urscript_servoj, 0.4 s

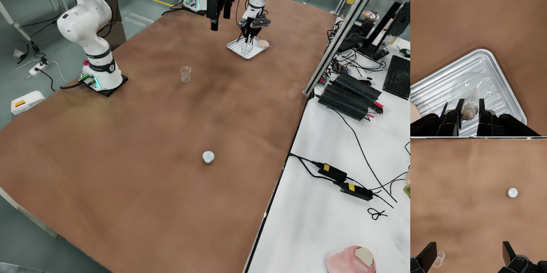R joints 4 2 1 -87 -1 94 5, 588 -476 497, 10 -1 -99, 1 -100 1, 88. L joints -16 31 -20 -109 17 137 1, 525 175 92, 1 0 -100, -71 -70 -1, 23. Camera 858 -1137 869, -22 53 -82, 88 47 7
servoj([0.0619, 0.0296, 0.0181, -1.5148, -0.0197, 1.6457, 0.0882]) # right
rq_move(1) # right
servoj([-0.2775, 0.5375, -0.3515, -1.8951, 0.2890, 2.3885, 0.0161]) # left
rq_move(188) # left

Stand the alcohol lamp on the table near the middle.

servoj([-0.3707, 0.5328, -0.4125, -1.7662, 0.2746, 2.2346, -0.0922]) # left
rq_move(255) # left
